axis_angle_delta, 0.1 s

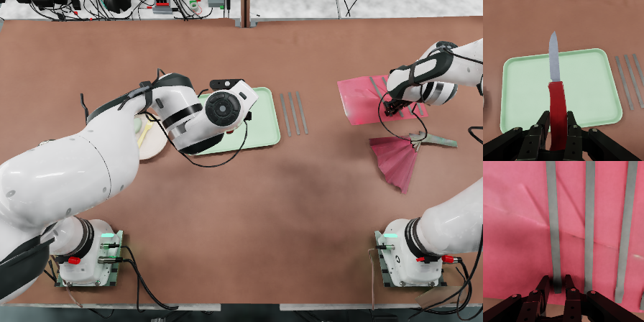R 501 -579 15, 0 -1 -100, 28 -96 1, 25. L 362 56 219, 46 0 -89, 1 -100 0, 27. Camera -97 12 1028, 36 1 -93, 0 -100 -1

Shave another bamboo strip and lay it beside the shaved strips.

right position: -0.1 0.0 0.0; rotation: -0.38 -0.56 -0.73 0.7; gripper: 0.0
left position: 0.0 0.0 0.0; rotation: 0.39 -0.52 -0.76 0.1; gripper: 0.0
